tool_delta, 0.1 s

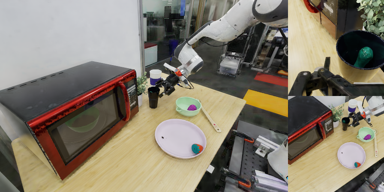R 71 451 751, -79 48 -37, -42 1 91, 85. Camera 554, 0 53 85, 100 0 0

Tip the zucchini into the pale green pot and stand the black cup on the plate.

R497506513498498500499
